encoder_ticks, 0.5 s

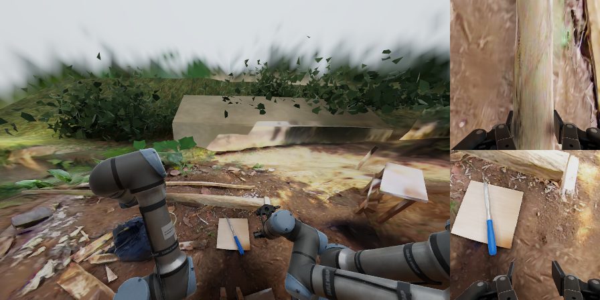R joints -25 -71 -151 -43 80 50, 280 -155 241, 20 0 -98, 26 -97 5, 51. L joints -64 -137 -112 -17 90 -61, 575 462 25, 7 4 -100, 100 -7 7, 51. Camera -61 52 1169, 69 0 -72, 4 -100 3
1768,1237,329,1560,2954,2612,51,1319,491,777,1856,3076,1358,51

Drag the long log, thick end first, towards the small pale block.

1768,1237,329,1560,2954,2612,50,1316,471,778,1881,3082,1356,11
